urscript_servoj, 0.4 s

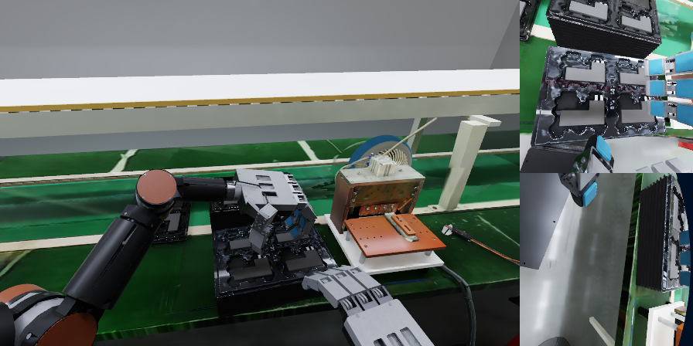R joints 96 -87 9 113 -80 -64 -111, 349 -136 97, 18 13 -98, -96 25 -14, 141, tips -101 -33 150, -163 -199 128, -134 -218 126, -105 -236 123. L joints -139 -113 -81 62 -49 -63 -113, 547 -28 185, 15 21 -97, 74 -67 -3, 77, tips -103 55 141, -120 148 144, -91 162 142, -60 172 138. Torso joints 385. Base. Camera 119 0 611, 87 0 -50, 1 -100 0
servoj([1.6758, -1.5176, 0.1505, 1.9747, -1.3966, -1.1209, -1.9307]) # right
rq_move(3) # right
set_thumb([-0.101, -0.033, 0.150]) # right
set_index([-0.163, -0.199, 0.128]) # right
set_middle([-0.134, -0.218, 0.126]) # right
set_ring([-0.105, -0.236, 0.123]) # right
servoj([-2.4235, -1.9668, -1.4151, 1.0779, -0.8560, -1.0980, -1.9713]) # left
rq_move(120) # left
set_thumb([-0.103, 0.055, 0.141]) # left
set_index([-0.120, 0.148, 0.144]) # left
set_middle([-0.091, 0.162, 0.142]) # left
set_ring([-0.060, 0.172, 0.138]) # left
set_torso([0.385])
set_base([0.000, 0.000, 0.0000])

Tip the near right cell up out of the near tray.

rq_move(1) # right
set_thumb([-0.102, -0.034, 0.150]) # right
set_middle([-0.134, -0.218, 0.125]) # right
rq_move(119) # left
set_thumb([-0.103, 0.054, 0.142]) # left
set_index([-0.119, 0.147, 0.144]) # left
set_middle([-0.090, 0.161, 0.142]) # left
set_ring([-0.059, 0.171, 0.138]) # left
set_base([0.017, 0.010, -0.0077])
